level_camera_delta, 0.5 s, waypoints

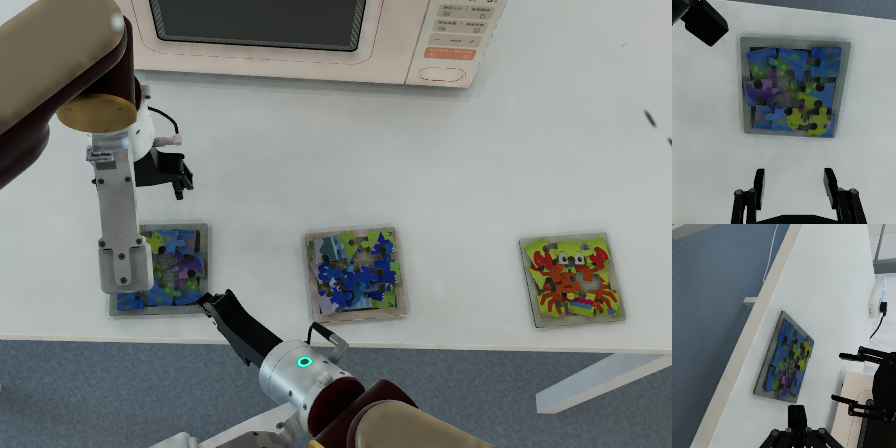R -73 828 226, -58 58 57, -36 -81 46, 0. L -144 828 352, 2 100 4, -99 2 -11, 58. Camera 892, 7 93 36, 100 -8 0

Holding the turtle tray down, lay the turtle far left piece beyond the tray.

R501501501500500499500 L497499504496509502499
